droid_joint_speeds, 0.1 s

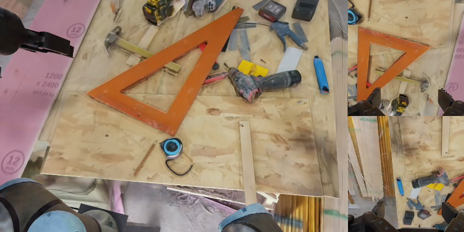R joints 45 -126 111 -95 -70 -41, 376 -323 407, 47 2 -88, -1 100 2, 88. L joints 72 -126 113 -103 -83 -15, 371 322 396, 44 0 -90, 1 100 1, 88. Camera 96 -67 781, 38 21 -90, 22 -97 -13

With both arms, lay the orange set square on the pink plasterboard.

[0.21, -0.05, 0.15, -0.09, 0.00, 0.00, 0.00, -0.01, 0.21, 0.02, -0.15, -0.03, 0.13, 0.00]
